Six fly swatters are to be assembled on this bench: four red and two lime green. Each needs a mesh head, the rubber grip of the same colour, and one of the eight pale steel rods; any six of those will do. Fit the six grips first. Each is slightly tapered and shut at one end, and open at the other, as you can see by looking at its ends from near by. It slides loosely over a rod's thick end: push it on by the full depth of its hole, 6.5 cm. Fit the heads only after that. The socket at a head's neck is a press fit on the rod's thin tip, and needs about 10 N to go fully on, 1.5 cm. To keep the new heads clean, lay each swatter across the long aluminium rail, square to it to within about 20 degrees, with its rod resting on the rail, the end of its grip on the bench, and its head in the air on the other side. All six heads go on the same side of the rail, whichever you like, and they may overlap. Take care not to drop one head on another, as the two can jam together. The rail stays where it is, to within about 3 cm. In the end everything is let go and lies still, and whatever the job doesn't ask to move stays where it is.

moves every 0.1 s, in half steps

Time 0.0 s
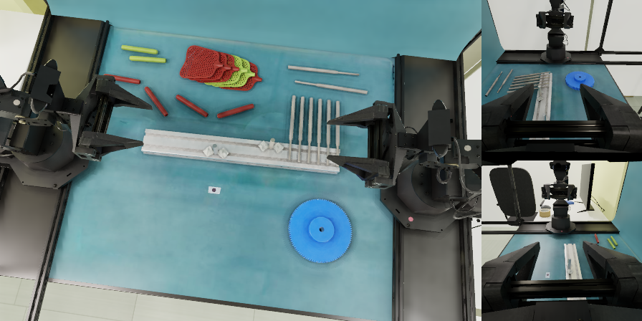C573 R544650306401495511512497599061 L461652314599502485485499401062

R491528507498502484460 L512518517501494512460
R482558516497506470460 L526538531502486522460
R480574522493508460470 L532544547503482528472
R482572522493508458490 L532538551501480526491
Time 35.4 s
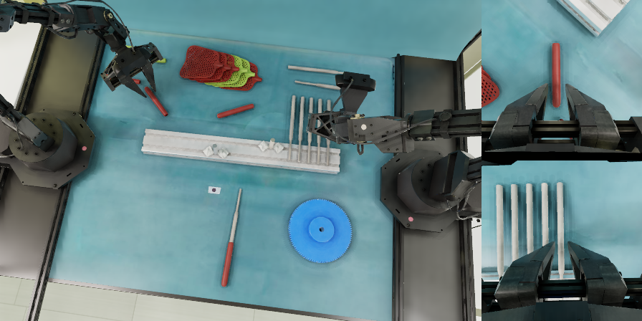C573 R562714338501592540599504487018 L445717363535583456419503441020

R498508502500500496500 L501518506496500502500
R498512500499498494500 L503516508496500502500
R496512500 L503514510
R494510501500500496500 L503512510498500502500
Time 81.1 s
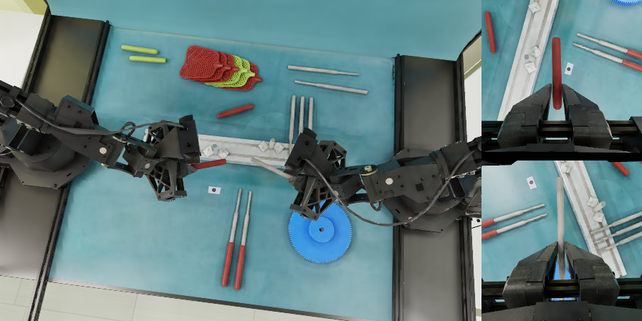C573 R530685297453584525545498589008 L479687304553584510518501402010

R484496486498494502493 L529488491
R484498486500494502493 L527486493
R487498489 L521488494
R489498491 L517486494
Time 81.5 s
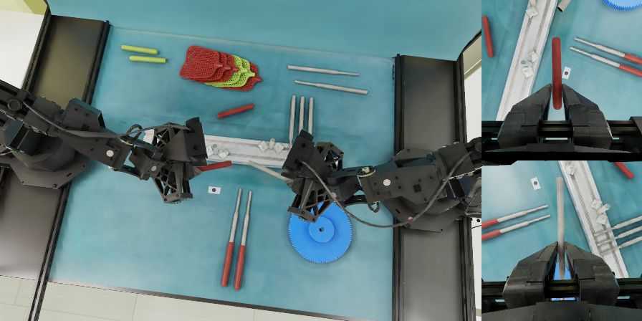C573 R529685296452584525543498590008 L482687303553584510518501402010

R491498491 L516486496
R491498493 L514486496
R491498493 L514488496
R491498493 L514488496
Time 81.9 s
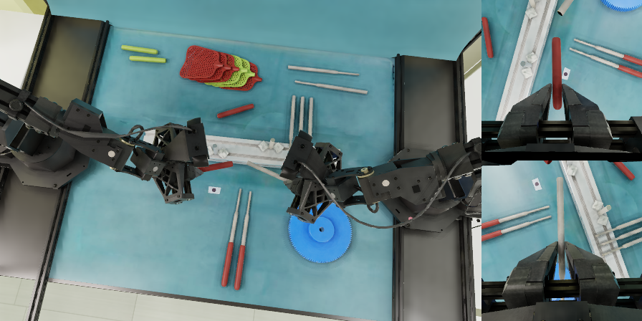C573 R528685296452584524543498590008 L483686303553584510518501402010

R491500495 L514488496
R494498497 L514488496
R494498499 L512488497
R496498498 L514486496
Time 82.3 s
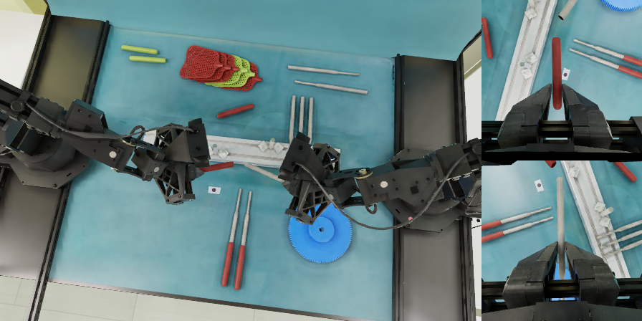C573 R527685295451584524542498591008 L483686303553584510518501402010

L514486496
R498500498 L512490497
R496500498 L508494499
L506496499
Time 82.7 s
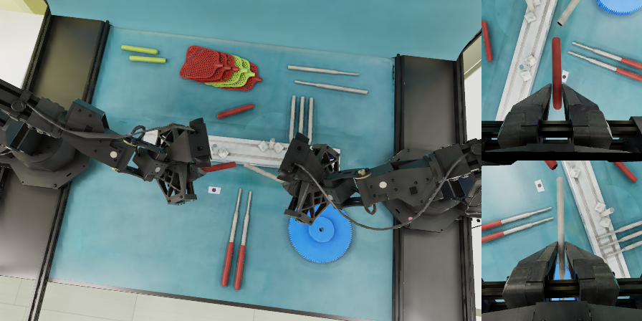C573 R527685295452584524542498591008 L484686302554583510518501402010

L506496499
L506496499
L504494500
hold
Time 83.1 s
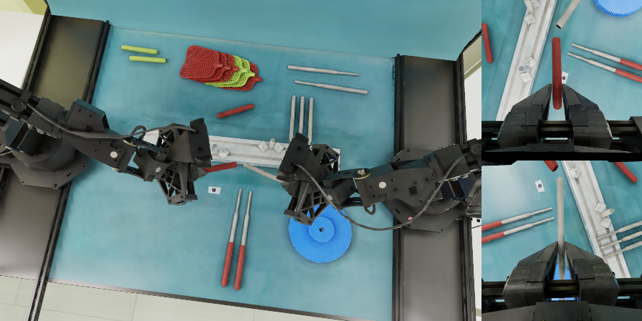C573 R527685295451584524542498591008 L485685302555583510517501401010

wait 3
R487500495493512505493
R473500489485524508493
R475500491487518506493
R483500496494508503493
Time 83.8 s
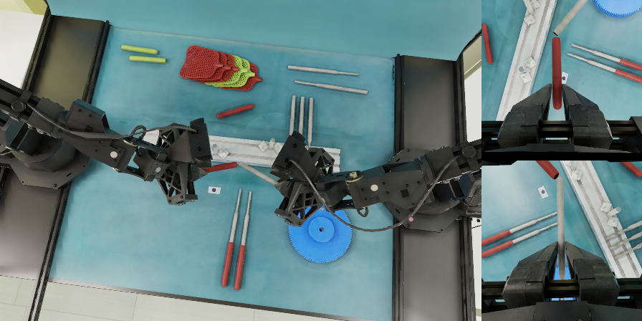C573 R523685294451584524550505586008 L485685302555583510517501401010

R492500501
R496500502
hold
hold
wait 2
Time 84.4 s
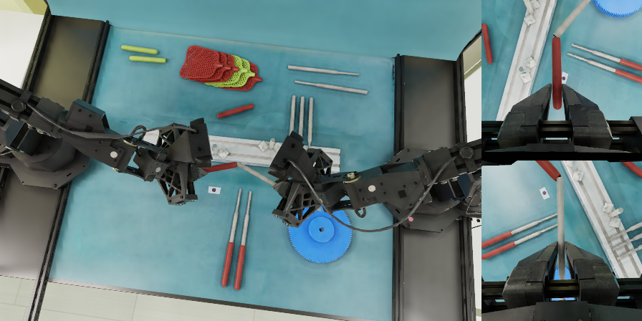C573 R522685293451584524551506586008 L485685302555583510517501401010

R502500502504494498493
R502500502509484495493
R502500502511482495493
R502500500509484495493
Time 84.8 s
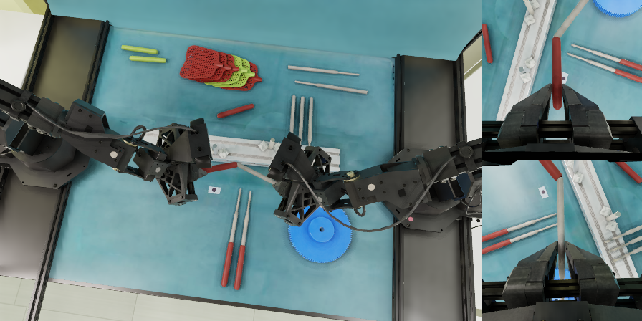C573 R522685294451584524545501589008 L485685302555583510517501401010

R500500498506488497493
R500500496504492498493
R500500498502490500493 L500500502500502500491
R500498502502486500493 L499502506500506500491
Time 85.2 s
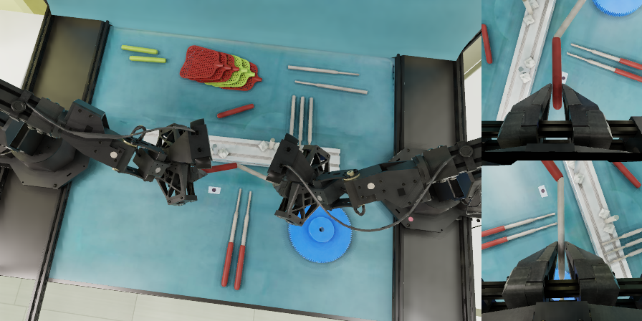C573 R522685294451584524541498591008 L485685302555583509515501401010

R501500508502480500493 L499500510500514500491
R504500514502476502493 L498502516500518500491
R504498520500474502493 L500500518498520498491
R504498520500474502493 L500500518498520498491
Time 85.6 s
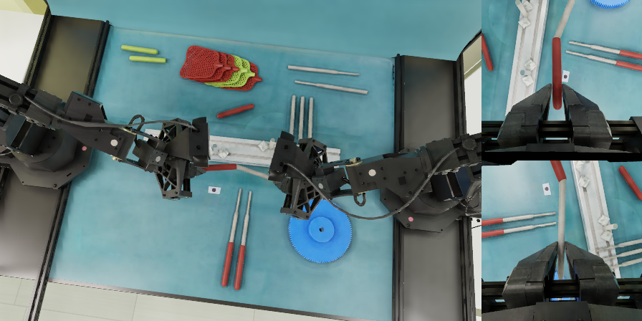C573 R523685297449585517527496596008 L484685304555583503503501400010

R504498518498478502493 L502500516498518498491
R504500516498480502493 L502500514496516498491
R503500510498486504493 L501502510496512498491
R503500510496490504493 L501502510496510498491
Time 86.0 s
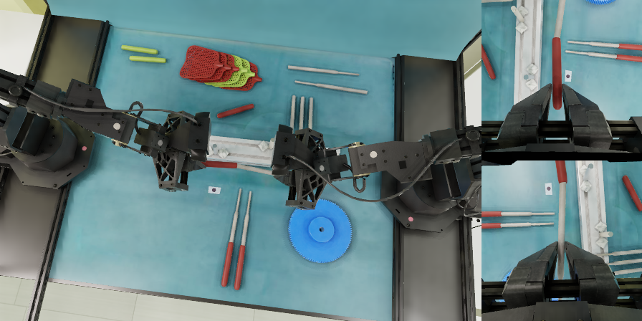C573 R523685299447584511516497599008 L485685306555583496492501400010

R503502510496488502493 L499502508498512500491
R501502510496492502493 L497502508498510500491
R499504508494498501493 L495506507
R502504502 L494508503
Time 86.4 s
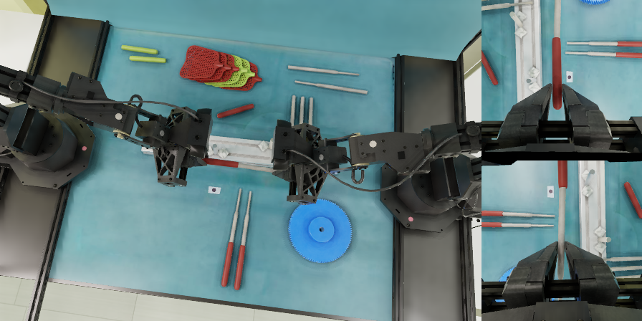C573 R522685301446584507511499599008 L485684307556583493486500401010

R502504500 L494508501
R502504500 L494508499
R502504500 L494508499
R502504500 L496506498
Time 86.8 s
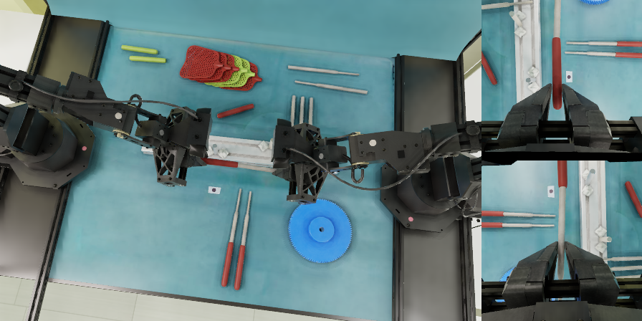C573 R522685301446584507511500599008 L485684307556583492486500401010

R502504500 L496506500
R502504500 L498504500
R504504502 L498504500
R502504502 L498504500
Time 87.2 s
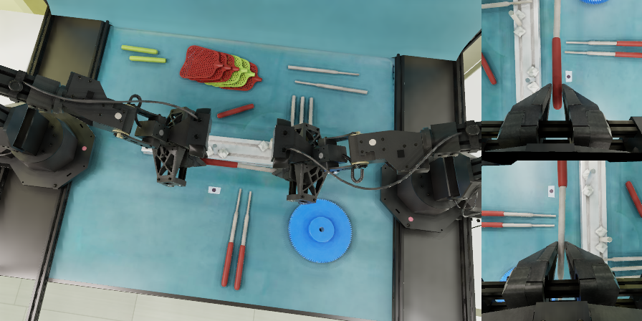C573 R522685301446584506511500599008 L485684307556583492486499401010

R502504502 L498504500
R502502500
R504502500
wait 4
R488498501 L514500498
R476498503 L524500497
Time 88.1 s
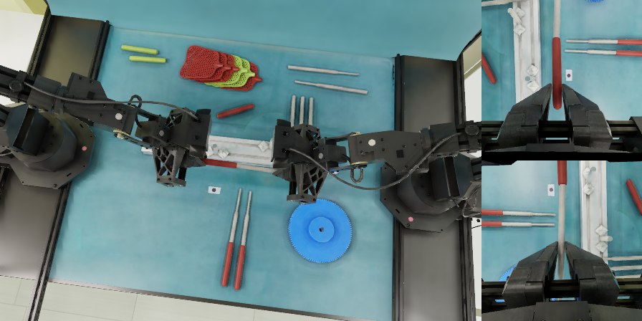C573 R522686301447584506511500599008 L485686307555583492487499401010

R476498503 L526498497
R472492505 L528492497
R468486506 L534486496
R462480504501500508493 L540480495499502492491
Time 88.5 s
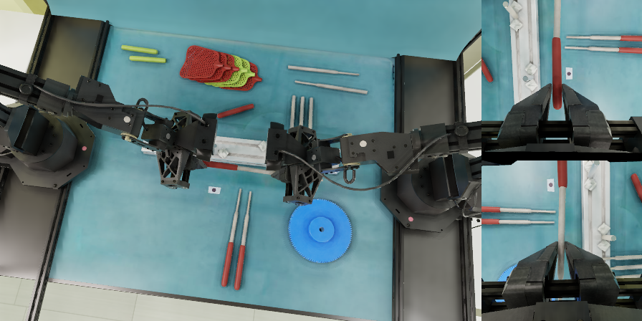C573 R522689301451587506511500599008 L485689307551586493486500401010

R457474507501500510493 L544474495499500490491
R451468508501500512493 L550468494499500488491
R447462508502500516493 L556462494498500484491
R447456508502500518493 L554460494496500482491
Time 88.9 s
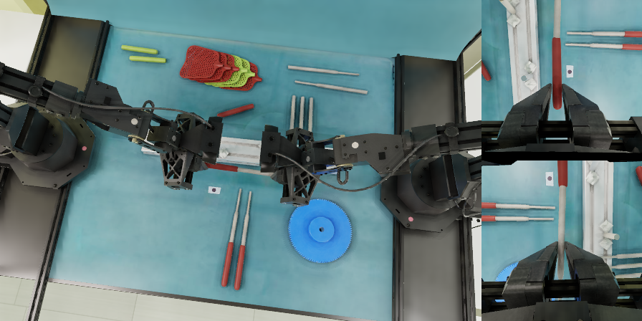C573 R522692301455589505512500599008 L485691307547588493486500401010

R447450508502498520493 L553454492496500480491
R447446508502498522493 L552450494496500478491
R447444508503500524493 L552448494498500478491
R447446510503500524493 L552448494498500478491
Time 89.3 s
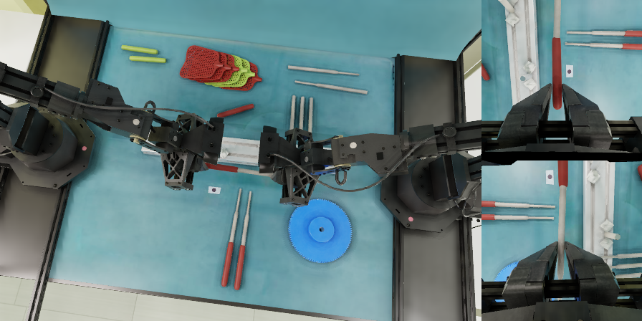C573 R522693301456590505511500599008 L485692307546588493486500401010

R447446510503500524493 L552448494498500478491
R447446508503500524493 L552448494498500478491
R447446508503500524493 L554448494497500476491
R447446508503500524493 L552450494498502478491
R457446507503500526493 L542450495495500476491
R466448506503500528493 L532452496495500474491
R472448505501500530493 L526452495495500472491
R478454504501500528493 L522456496497500472491
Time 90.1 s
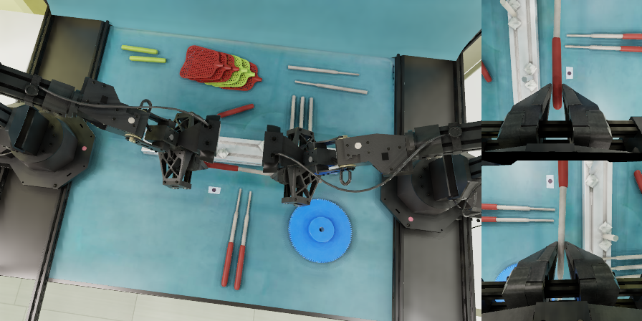C573 R522691301451587506511499599008 L485690307550586493486500401010

R482460504503500524493 L518464498498500478491
R488468503502500520493 L510472499498500482491
R504484500501500512493 L494488499499500490491
R512492499501500508493 L488494499499500494491
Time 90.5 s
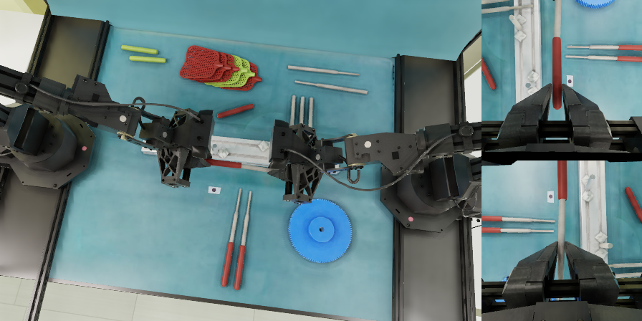C573 R520686302442581507511499599008 L487686307559581492486500401010

R514498496 L488498499
R512504497 L490498497
R504502498 L498496496
R502498496 L500494496
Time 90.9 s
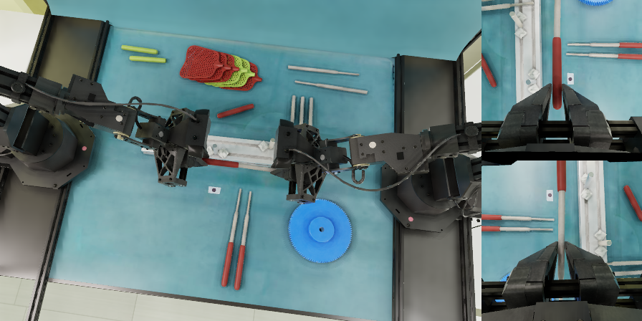C573 R521686302442581507511499599008 L485686307558581492487500401010

R502498496 L499494494
R502498496 L499494494
L500496496
L502496498
L500498496
hold
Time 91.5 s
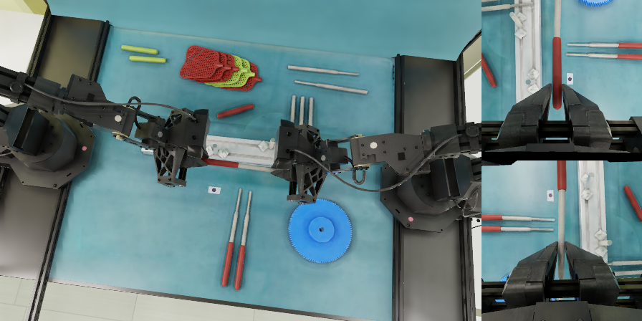C573 R521686301441581507511499599008 L485686307559581492486500401010

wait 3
R488500503 L512500499
R478502504 L522500498
R478502502 L524498497
R474496505 L526496497
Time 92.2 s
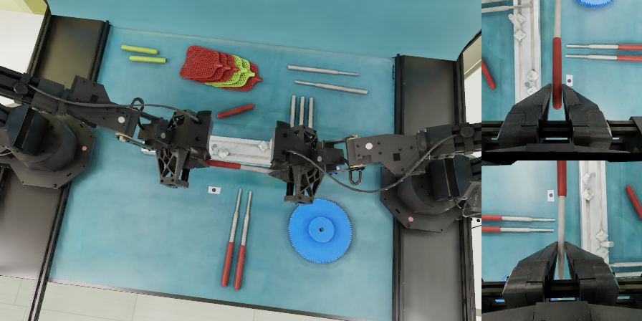C573 R520687301442581507511499599008 L487686307558581492486500401010

R474494505 L528496499
R472492505 L528498499
R474492505 L526496499
R474492505 L524496499
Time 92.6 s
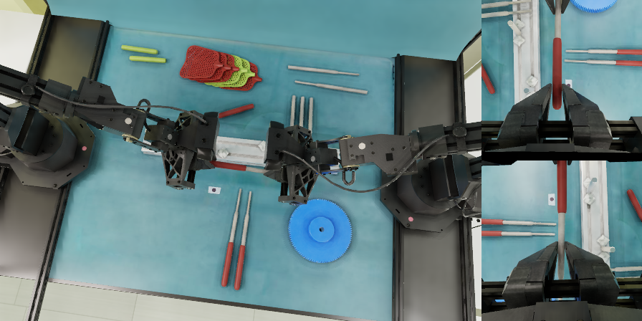C573 R517687301442582507511500599008 L490686306559581492486500401010

R473492507 L524498501
R479494506 L520498502
R485492508 L514498502
R489492505 L511496505
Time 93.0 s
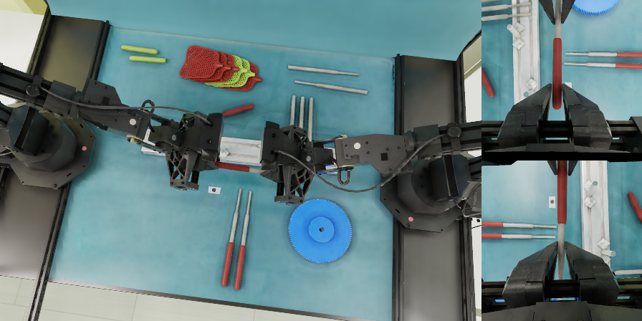C573 R516687301443582507511500599008 L491686305559581492486500401010

R489492505 L511496505
R489492507 L511496505
R489492507 L511498505
R491492507 L507498505
R493492505 L506498503
